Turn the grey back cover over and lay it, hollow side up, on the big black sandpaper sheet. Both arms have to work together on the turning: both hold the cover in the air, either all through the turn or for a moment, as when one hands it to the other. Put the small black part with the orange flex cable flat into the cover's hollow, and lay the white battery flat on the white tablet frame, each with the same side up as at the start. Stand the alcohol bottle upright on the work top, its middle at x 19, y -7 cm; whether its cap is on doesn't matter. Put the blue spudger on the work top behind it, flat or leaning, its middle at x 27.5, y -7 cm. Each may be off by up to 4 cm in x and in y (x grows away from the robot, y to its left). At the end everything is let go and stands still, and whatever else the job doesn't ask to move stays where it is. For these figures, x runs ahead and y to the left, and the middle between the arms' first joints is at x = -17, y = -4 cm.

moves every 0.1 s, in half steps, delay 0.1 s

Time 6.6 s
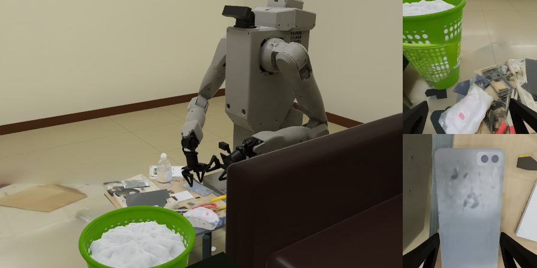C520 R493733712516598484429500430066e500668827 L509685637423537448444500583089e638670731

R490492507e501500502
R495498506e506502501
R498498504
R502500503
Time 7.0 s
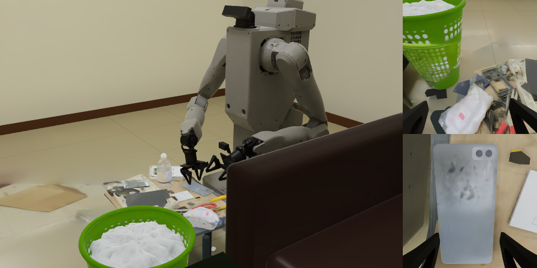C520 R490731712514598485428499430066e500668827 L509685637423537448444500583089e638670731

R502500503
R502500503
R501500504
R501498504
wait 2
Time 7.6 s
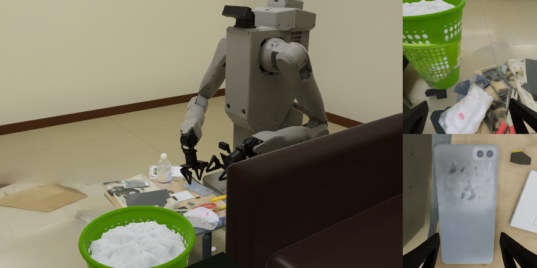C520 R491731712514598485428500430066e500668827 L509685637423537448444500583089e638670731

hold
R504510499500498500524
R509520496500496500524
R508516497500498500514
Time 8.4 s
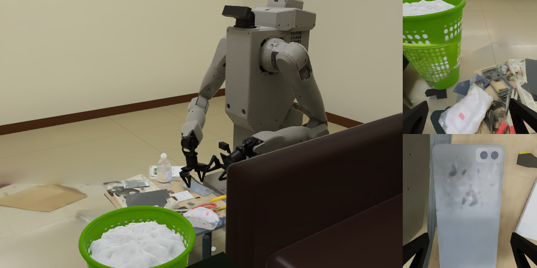C520 R492735712514598485429500429090e501669826 L509685637423537448444500583089e638670731

R509512499
R504512499
R500514500
R499512498
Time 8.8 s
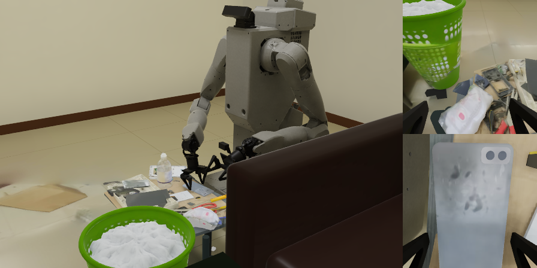C520 R493737712515598486430500429090e504670826 L509685637423537448444500583089e638670731

R500506497
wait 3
R500504497
R499506498
R499504498
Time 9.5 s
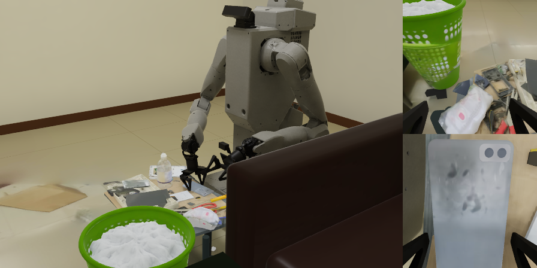C520 R492738712515598486429500429090e504670825 L509685637423537448444500583089e638670731

hold
R500504500498500501474
R499504498498500501474
R497504500500500503486
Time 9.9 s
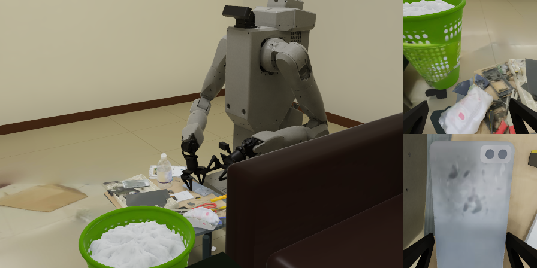C520 R493738712516598486430501429076e504670825 L509685637423537448444500583089e638670731

R496504498500500503492
R496504498500500503492
R496504498500500503492
R496486498
R496470498
R496462501
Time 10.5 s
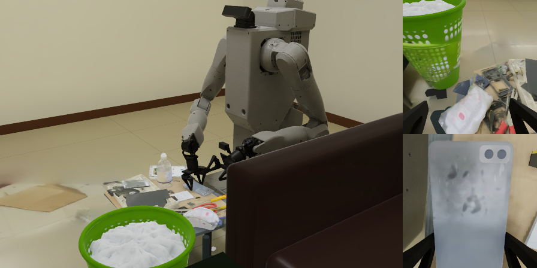C520 R493738712516598485430501429073e504670825 L509685637423537448444500583089e638670731

R498460501
R493476505
R493490505e503500505
R495498506e507502503
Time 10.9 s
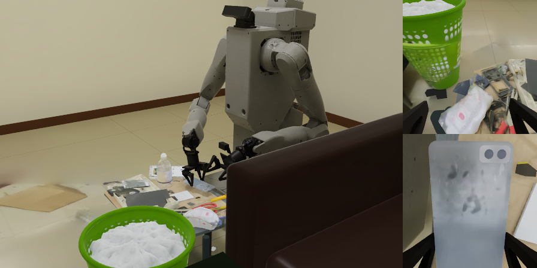C520 R493732711515598485430500429073e503669826 L509685637423537448444500583089e638670731

R498498504
R504498502
R504498502
hold
hold
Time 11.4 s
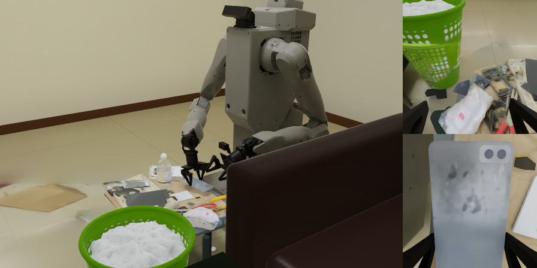C520 R492732712515598485429500429073e503669826 L509685637423537448444500583089e638670731

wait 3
R498486501494498492490 L499492516500506507500
R497470500487498485490 L497484531500512514500
R496452501481498477490 L497478548499520520500
R493444505478496472490 L501474558499524523500
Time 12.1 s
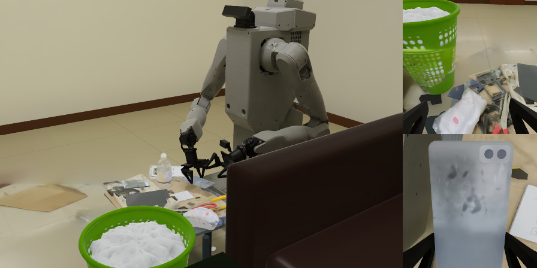C520 R493727711523595479431501428073e504669827 L509682640418531452448497586089e640669732

R495442506477496470490 L499472562499528527500
R496444505477496470490 L501472560499526527500
R502446506477494470490 L500476559500526524500
R501444504477494470490 L498476560500526524500
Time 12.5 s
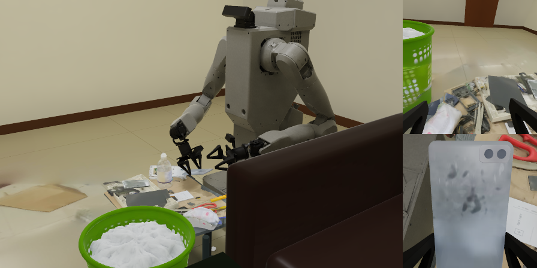C520 R492714710544583464433503425073e505668832 L508675652406513468467489594089e648665731

R500444503478496469490 L498476557499526527500
R498442501478496469490 L499478554499526527500
R497444500477496470490 L499478554500526524500
R499444498477496470490 L499476554500526524500
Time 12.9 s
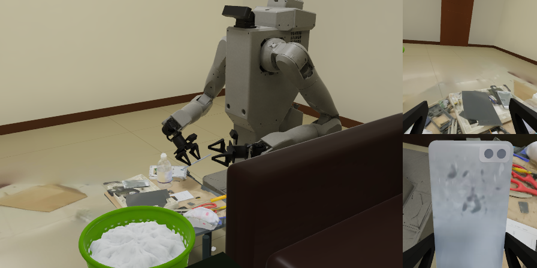C520 R492702711561564454437504422073e506668834 L507669664401494487488485598089e653663729

R502442496475496468490e492496503 L499474554499526527500
R502440496475496468490e486494505 L497476556499526527500
R496442501477496470490 L496476554498526526500
R491442501478496472490 L495472552499526527500
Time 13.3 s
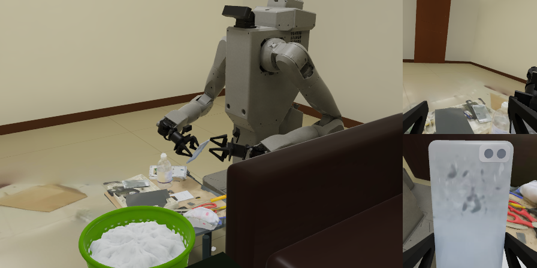C520 R494689711576539447441505419073e506668833 L507663676403475505509485598089e654663725

R495440496477498470490e489498498 L495472552499524527500
R506440491475496468490e486496498 L495474552499524527500
R510444493477494470490 L496472554499526527500
R501448494479496473490 L497474548498524526500
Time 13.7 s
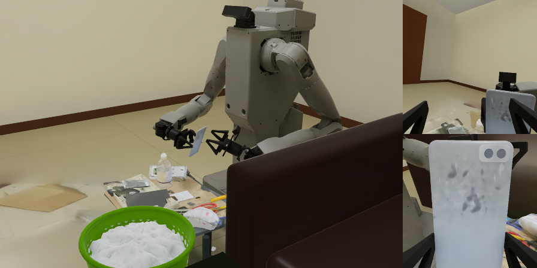C520 R494677711583512446445504416073e505668833 L507657688413456522530489595089e652665721

R499464491485500481490e486494500 L496482529499514516500
R508472490487500485490e477490506 L496486522499510513500
R505476497491498487490 L498486526499512513500
R493472500490500490490 L498488528499512513500
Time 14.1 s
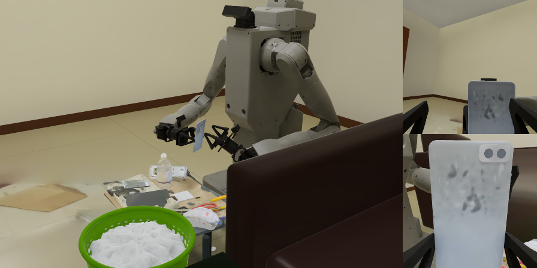C520 R496669709585494447447502415073e504668832 L507653695422446532541494591089e649668717

R498478497490500490490e482492503 L498488518500510510500
R501482494491498491490e476488504 L498490514500508507500
R500492497 L499496508
R493492500498500497490 L500498507501504504500
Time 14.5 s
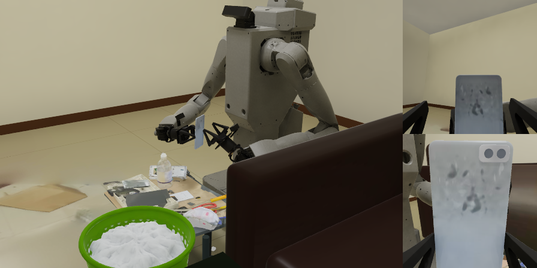C520 R497665708585485449448501414073e502667832 L506651699428442537547497588089e647669715

R494488499495502493490 L501496512499504506500
R500486497494500492490e480488507 L499494516499506506500
R500486497494500492490e474486508 L500492514500506507500
R499494498 L499494508499504506500
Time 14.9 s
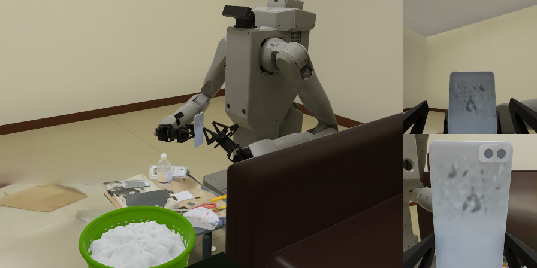C520 R498663708584479450449500414073e501666832 L506650701431439539550499586089e646670715

R487494499
R490496500
R493498500
R493498500
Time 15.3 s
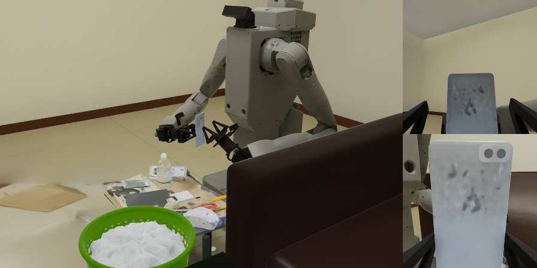C520 R498662708584478450449500414073e499665833 L506650702433438540551500586089e645670714

R494498499
hold
hold
hold
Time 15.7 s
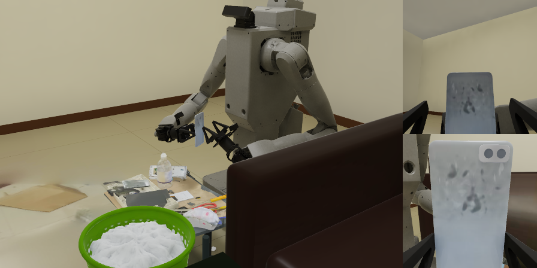C520 R497662708584478450449500414073e498665833 L506650702433438540551500586089e644670714

hold
L485502510
L472504519
L476502514
L477498509503498500500
L476500512
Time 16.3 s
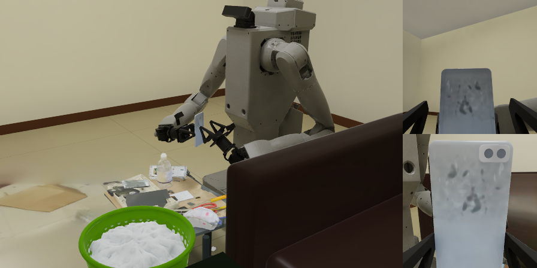C520 R497662708584478450449500414073e498665833 L503650705433438541552500585089e642671715

L478502513
L481498508
L485498506
L485500506
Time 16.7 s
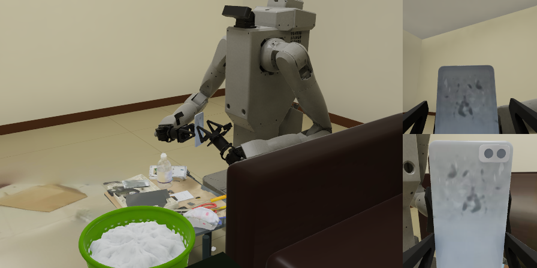C520 R497662708584478450449500414073e498665833 L499650707433438541552500586089e639672717

L485500506
L485500506
L485500506
L491500504502500499477
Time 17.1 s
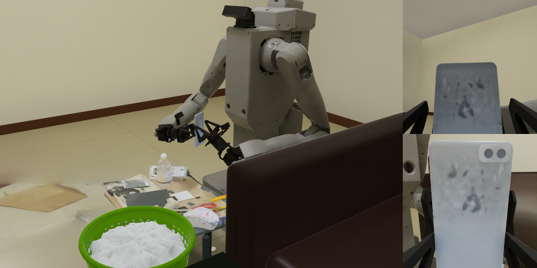C520 R497662708584478450449500414073e498665833 L497651708433438541552501586089e637673718

L496498501502500499477
L499500498502500499488
L499500498502500499493
L499500498502500499493
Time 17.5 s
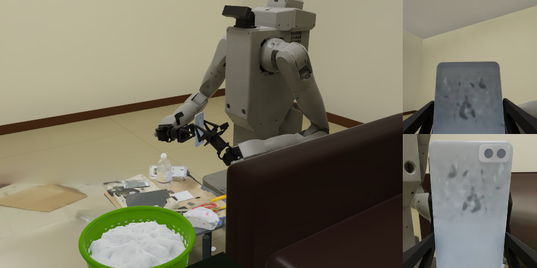C520 R497662708584478450449500414074e498665833 L496651708433438540551500586074e636673718

L498500501500500500493
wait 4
R500502500500500500518
R500500500500500500518
R502500499498500501513
R502500503
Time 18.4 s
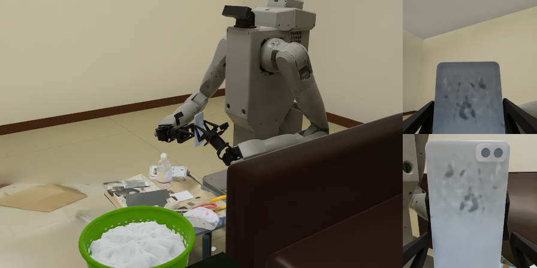C520 R497662708583478449448500415089e498665833 L496651709433437540551500586074e636673718

R502500503
R502502503
R504502502
R481502518 L517502479499498496490
R457502533 L532502458498498490490
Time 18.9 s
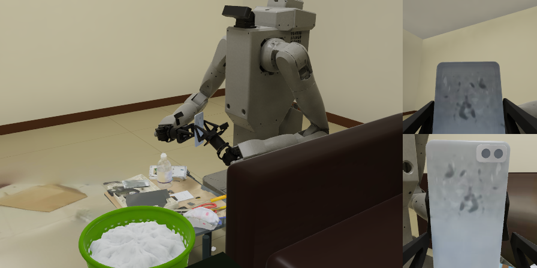C520 R496662708583478449448500415090e498665833 L496651708433438540552499586074e636673718

R450514537504494512471 L507516447493494480490
R458524534507492524471e440456525 L473532448492492471490
R474520526506492523484e441456524 L464526466492494479490
R485520520507492524500 L459520470493494480490
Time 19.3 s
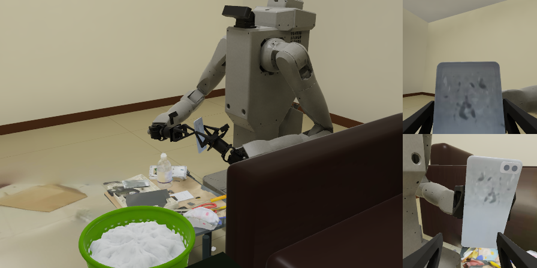C520 R488665713586486451450497413059e492661835 L495655699423450539548495588074e639673714

R491524516508492529500 L452530463492492474490
R504526512507492524500 L458524464492494479490
R508524511507490524500e462466512 L458522464492494479490
R505530511508490529500e455462512 L450532464492492474490
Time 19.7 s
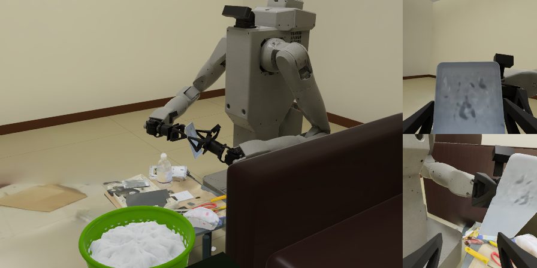C520 R487669715588503453454493412060e485655837 L486660694414465538543491590074e635674710

R498522514508490529500 L458530468492492479490
R489512508507494527500 L457528469492494479490
R500524510508490529500 L451534468491492472490
R504524509507490524500e473476504 L459530470491494477490
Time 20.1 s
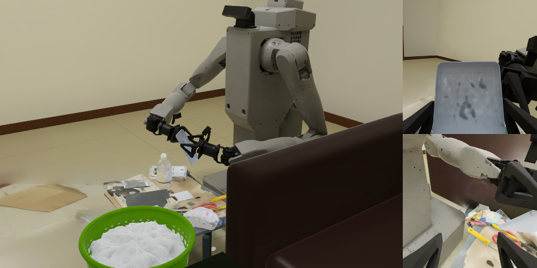C520 R486675717588523458460489409060e479650839 L477667688408483535537488592074e629676706

R504526509509490523500e471474503 L457526474493494480490
R499528513511490529500 L452536473492492474490
R494518509506492525500 L458536478493494476490
R500518507507492524500 L457528477493494480490
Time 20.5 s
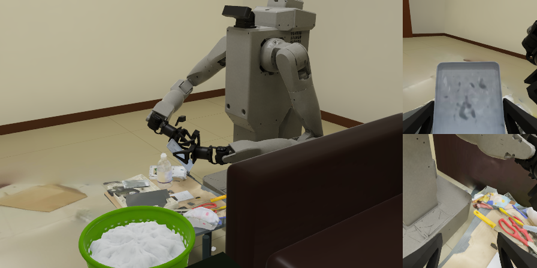C520 R487681718584541465467488406060e475647839 L468675683405503531530487595074e623678701

R502530510509490528500 L451538476493492476490
R507526510509492523500 L457534481492494479490
R503522508509492523500e482484498 L456530482492494479490
R500528510509490528500e479482495 L451538478492492474490
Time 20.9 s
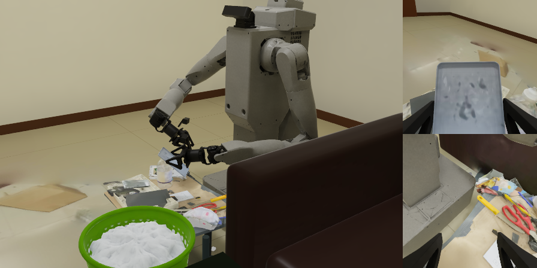C520 R487686718578556471473487405060e473645839 L460683679406520526524488596074e614679698

R497522510510492525500 L455534485494494477490
R496518505507494524500 L452530484493494480490
R497524507508492526500 L451540483493492476490
R503522508509492520500 L458538488494494477490
